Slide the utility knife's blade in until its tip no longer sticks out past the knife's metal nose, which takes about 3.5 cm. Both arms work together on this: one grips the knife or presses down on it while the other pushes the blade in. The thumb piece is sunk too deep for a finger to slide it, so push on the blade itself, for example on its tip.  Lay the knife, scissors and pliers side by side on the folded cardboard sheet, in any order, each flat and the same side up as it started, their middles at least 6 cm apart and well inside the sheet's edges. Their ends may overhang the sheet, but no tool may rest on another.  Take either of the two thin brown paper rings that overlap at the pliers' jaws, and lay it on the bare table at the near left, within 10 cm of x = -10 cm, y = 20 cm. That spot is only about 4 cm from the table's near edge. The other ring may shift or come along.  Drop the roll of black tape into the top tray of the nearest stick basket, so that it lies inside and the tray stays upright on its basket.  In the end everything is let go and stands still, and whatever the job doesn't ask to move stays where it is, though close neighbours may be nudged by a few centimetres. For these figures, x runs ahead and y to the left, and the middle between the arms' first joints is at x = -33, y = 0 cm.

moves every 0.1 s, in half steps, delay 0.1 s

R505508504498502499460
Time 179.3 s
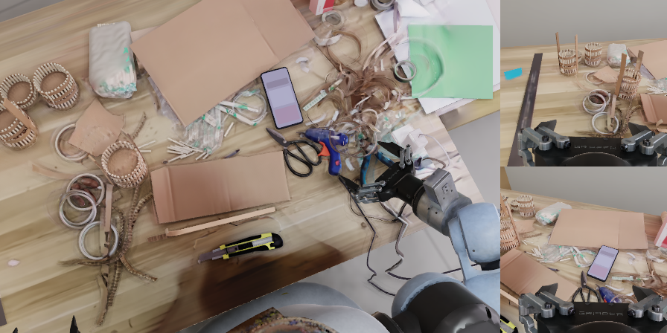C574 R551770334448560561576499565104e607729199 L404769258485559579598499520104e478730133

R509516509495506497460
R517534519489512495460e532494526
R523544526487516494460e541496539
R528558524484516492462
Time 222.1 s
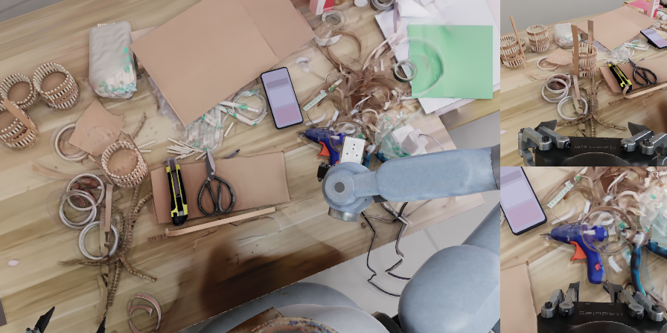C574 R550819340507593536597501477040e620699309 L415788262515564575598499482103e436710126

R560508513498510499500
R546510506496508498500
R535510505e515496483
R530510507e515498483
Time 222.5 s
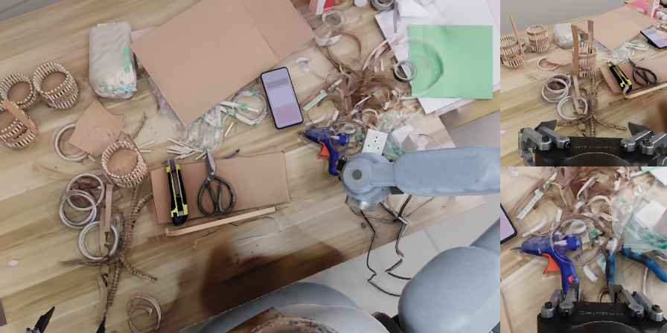C574 R561820343510594533595501470040e624695306 L415788262515564575598499482103e436710126

R531510506
R522510504
R518508504
R515506501
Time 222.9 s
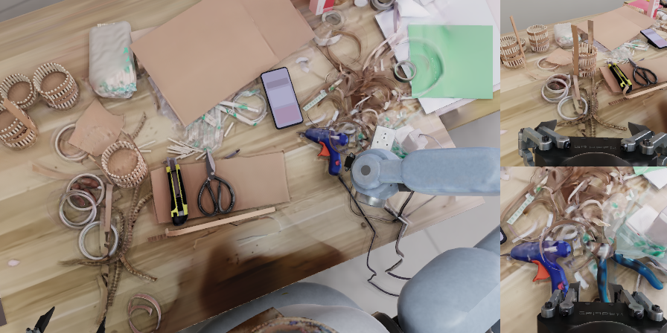C574 R565822345510594533595501470040e626694303 L415788262515564575598499482103e436710126

R513506500
R513508500
R515508501
R516508499
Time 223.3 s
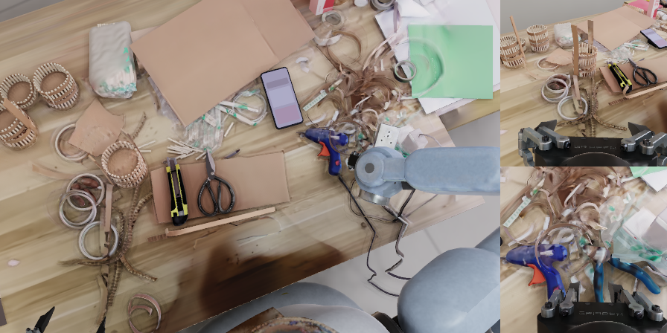C574 R567822346510594533595501470040e627693303 L415788262515564575598499482103e436710126

R509506495
R505506494
R503504493
R503504493
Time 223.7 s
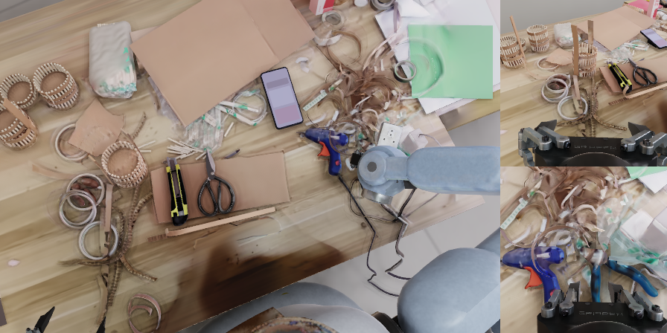C574 R568822346510594533595501469040e627693302 L415788262515564575598499482103e436710126

R503504493
R503504493
R503504495
hold
hold
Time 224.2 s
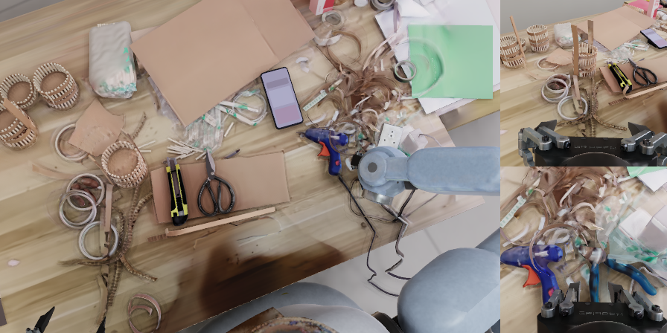C574 R569823346510594533595500470040e627693302 L415788262515564575598499482103e436710126

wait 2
R502516505
R505528509
R505530509
R504518506
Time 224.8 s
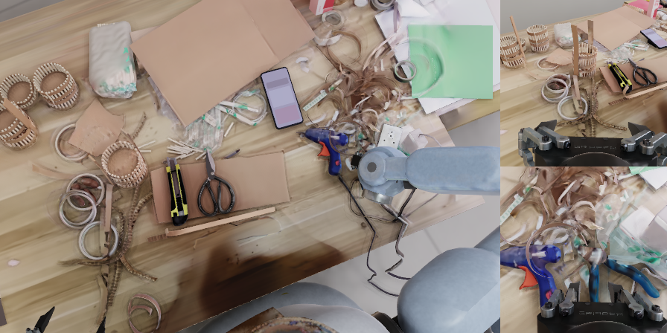C574 R569826347510594533595500470040e626694303 L415788262515564575598499482103e436710126

R500514504500498500500
R500514504
R500514504
R499514506
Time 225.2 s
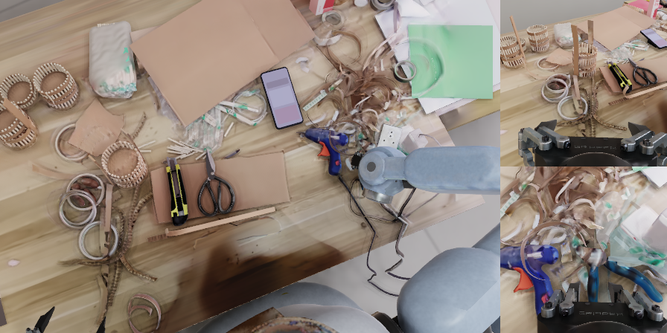C574 R570829348510594533595500470040e625696304 L415788262515564575598499482103e436710126

R498514504
R500512504
R500512504
R498508504
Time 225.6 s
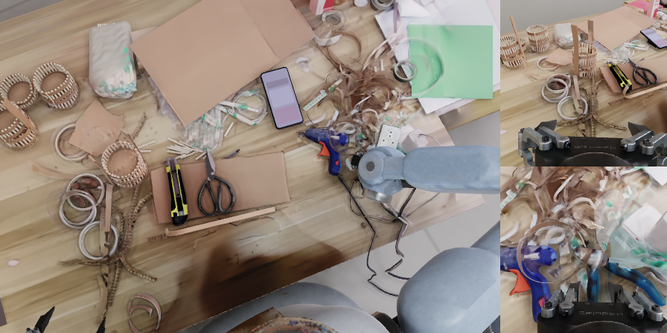C574 R570832349510594533595500470040e625697304 L415788262515564575598499482103e436710126

R497504501
hold
hold
hold
R498502499500498500460
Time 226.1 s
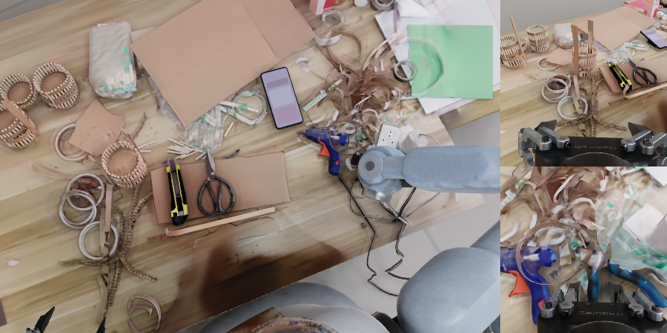C574 R570832349510594533595500470040e624698305 L415788262515564575598499482103e436710126

R498502499500498500460
R502502496500500500471
R502502496500500500484
R502502496498500499484
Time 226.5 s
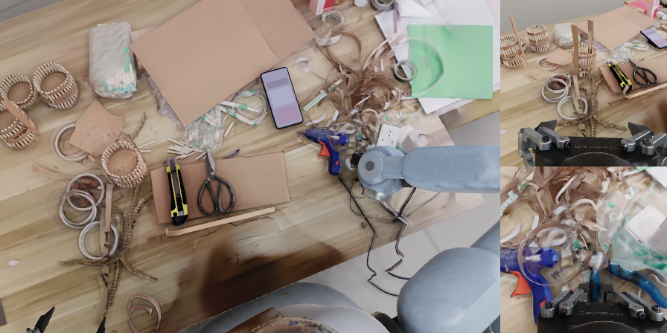C574 R570832349509594534596501471017e624698305 L415788262515564575598499482103e436710126

R502502496498500499484
R502502496
R502502496
R502502496
R502502496
R500500491
R498500486
R494486475
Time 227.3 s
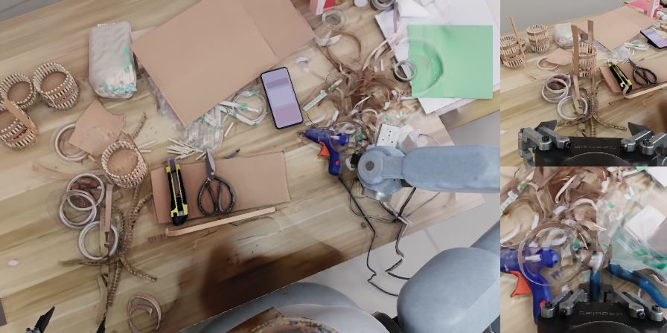C574 R570832349510594533596501471017e624697304 L415788262515564575598499482103e436710126

R490474471
R483452479
R479434488
R462436500505498503490
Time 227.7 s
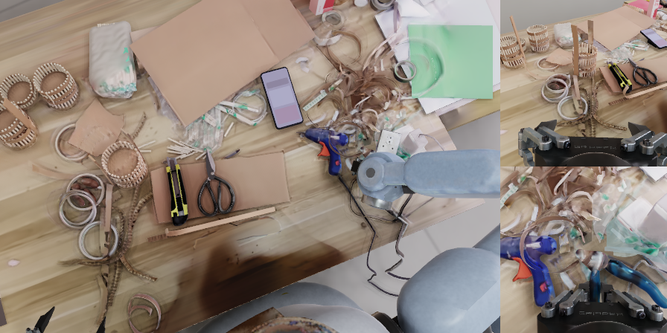C574 R569826343511594532595499470017e626695303 L415788262515564575598499482103e436710126

R449448500505498503490
R435468502505498503490
R423480508506496501490
R419488508506496501490
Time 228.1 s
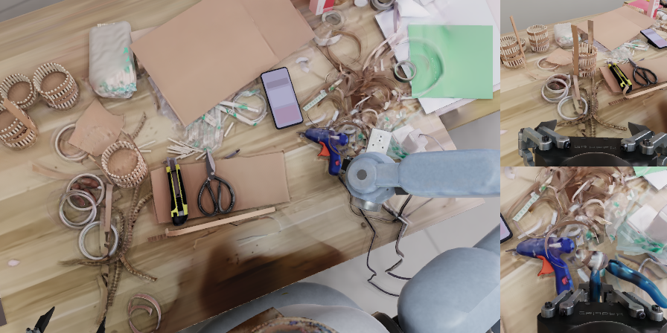C574 R561819342511593534596499471017e625696304 L415788262515564575598499482103e436710126

R421490509508498502490e465550523
R423490508508498502490e462552520
R426494503
R428498503504498500490
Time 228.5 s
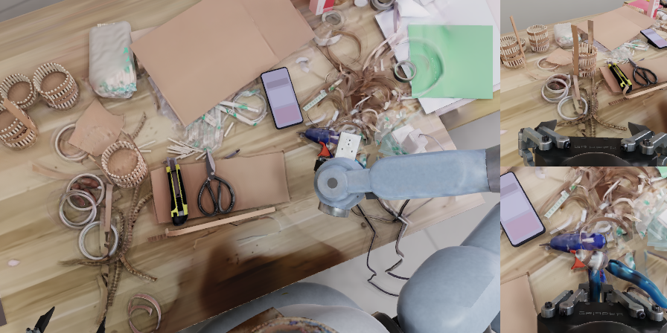C574 R546818343511592537596500473017e617705310 L415788262515564575598499482103e436710126

R425498509
R424500506
R429502506
R428502508
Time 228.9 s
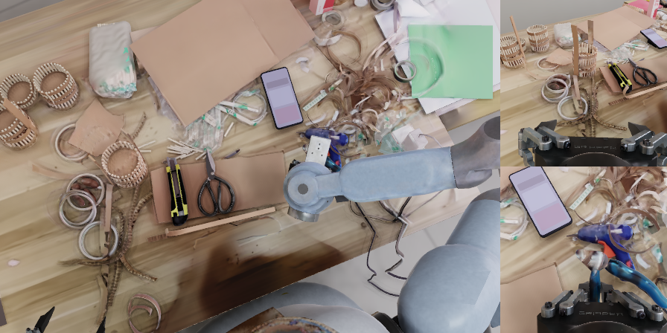C574 R533819342511592538596499473017e606714315 L415788262515564575598499482103e436710126

R428502508
R428502508
R428502508
R428502508
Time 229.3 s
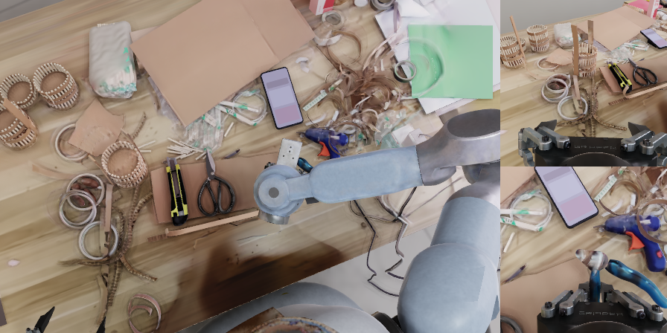C574 R519821341511592538596499474017e595720319 L415788262515564575598499482103e436710126

R430500509
R434506509
R445510509e444506516
R460508510e455498516
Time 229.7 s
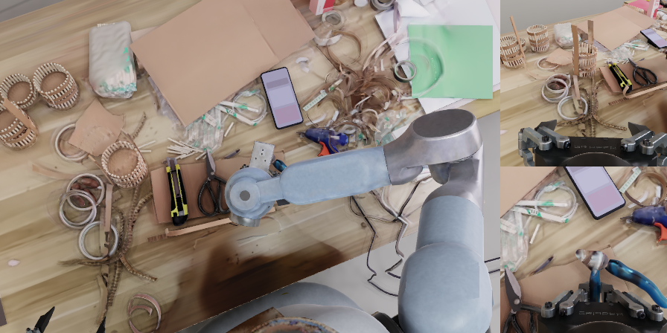C574 R506823341511592538596500474017e583725321 L415788262515564575598499482103e436710126

R471510510
R476512509
R480514504
R485512504
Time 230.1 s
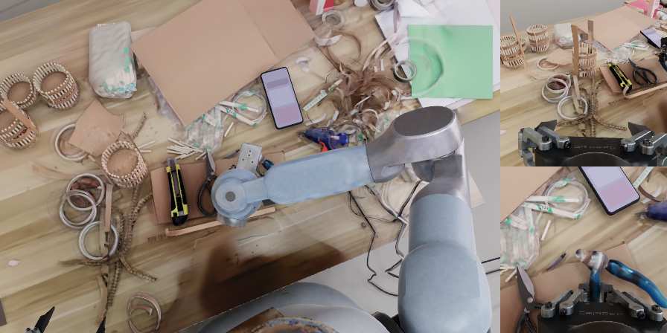C574 R501826342511591539596500473017e576726323 L415788262515564575598499482103e436710126

R486508502e481494508
R488504503e483488512
R488502507
R489504508
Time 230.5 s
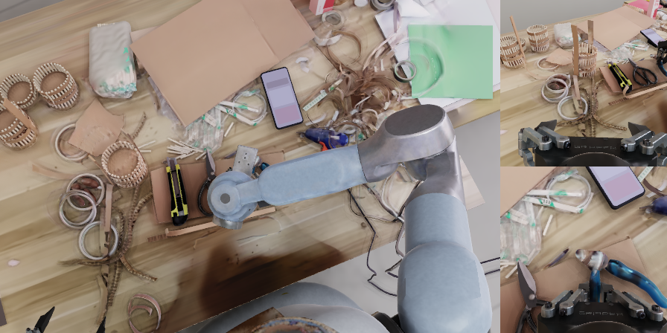C574 R499828341511591539596499473017e573726324 L415788262515564575598499482103e436710126

R491508505
R493506501
R495502502
R495498502e495492506
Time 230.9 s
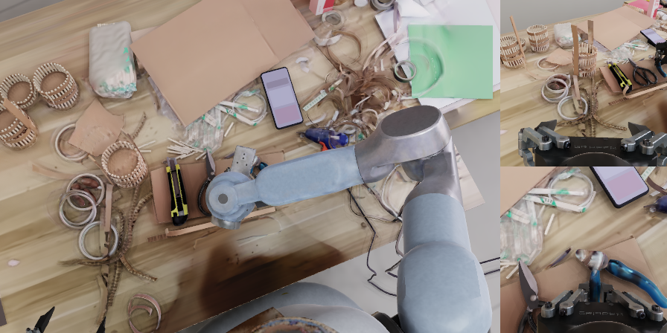C574 R498830342511591539596499473017e572727324 L415788262515564575598499482103e436710126

R495496502e495492506
R494494504
R494494504
R495496502
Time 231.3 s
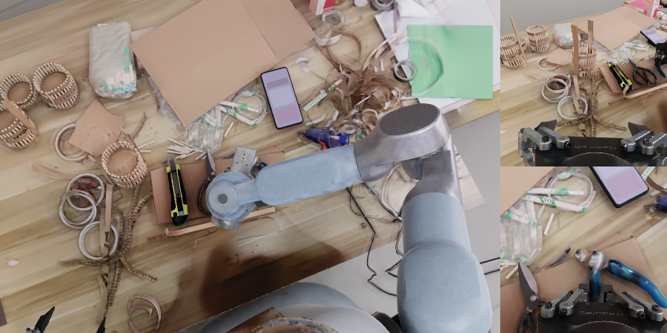C574 R498830342511591539596500473017e572726324 L415788262515564575598499482103e436710126

R497498501
R497498501
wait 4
R500498500500500500528
R500498500500500500528
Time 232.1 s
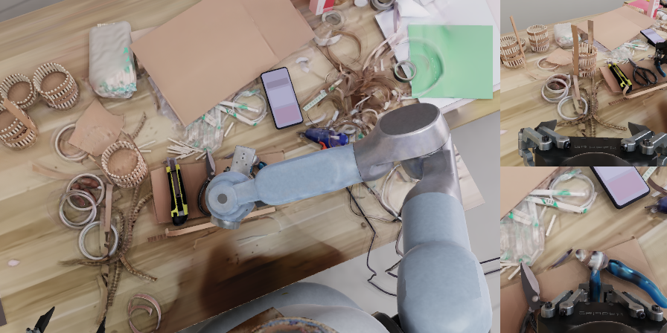C574 R498829342511591540596500473018e572726324 L415788262515564575598499482103e436710126

R502482496500500500525
R503466493500502500508
R514454502
R525452512
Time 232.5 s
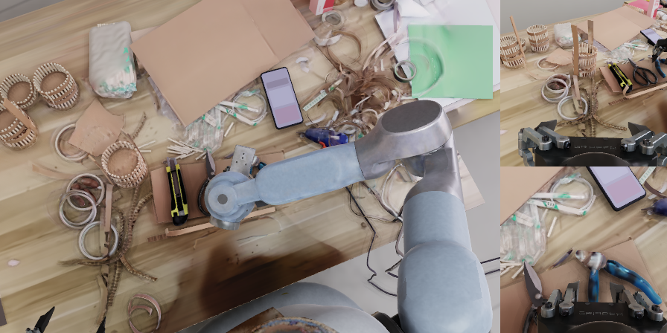C574 R498825341511591540596500473044e573724325 L415788262515564575598499482103e436710126

R545466526
R554480535e553460505
R563488539e556460502
R563486541
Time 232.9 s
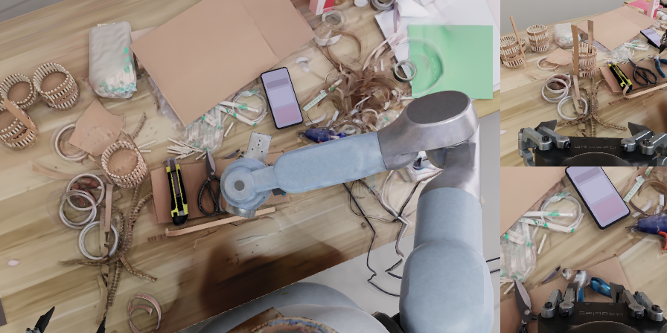C574 R507819346511591539596501472044e582717326 L415788262515564575598499482103e436710126

R562488538
R563486541
R561486540500496500500
R563490541502494501500
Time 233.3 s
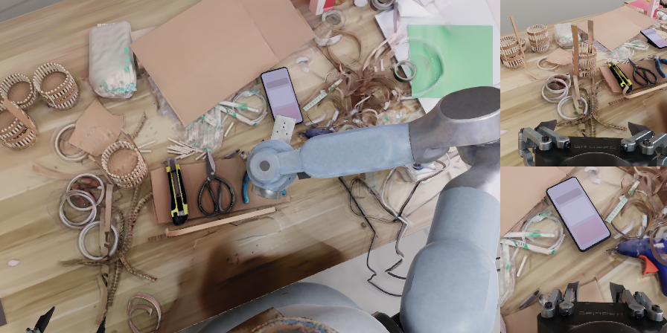C574 R519817354510591540596500474044e593711325 L415788262515564575598499482103e436710126

R563494539504490500500
R563498539507484499500
R565500535507482499500
R568500534507482499500
